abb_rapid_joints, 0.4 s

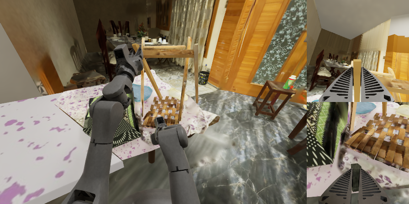R joints -51 25 -20 -112 -49 -73 27, 565 8 23, 64 19 -74, 28 -96 0, 18. L joints 36 -4 11 -124 -12 33 11, 719 101 497, 96 -12 25, -18 -96 21, 22. Base. Camera 41 25 620, 84 -1 -55, -1 -100 1
T_ROB_R: MoveAbsJ [-51.2,25.3,-19.5,-111.9,-49.4,-72.9,27.1], vmax, fine, tool0;
T_ROB_R: g_MoveTo 18.0;
T_ROB_L: MoveAbsJ [35.8,-4.1,10.8,-124.2,-12.2,32.8,10.5], vmax, fine, tool0;
T_ROB_L: g_MoveTo 21.5;
Set_base [0.0,0.0,0.0];

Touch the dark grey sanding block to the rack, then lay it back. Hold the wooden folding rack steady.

T_ROB_R: MoveAbsJ [-50.9,25.0,-19.5,-112.0,-49.4,-72.9,27.4], vmax, fine, tool0;
T_ROB_R: g_MoveTo 48.3;
T_ROB_L: MoveAbsJ [35.8,-4.1,10.8,-124.2,-12.2,32.5,10.5], vmax, fine, tool0;
T_ROB_L: g_MoveTo 58.4;
Set_base [-0.1,0.1,0.0];
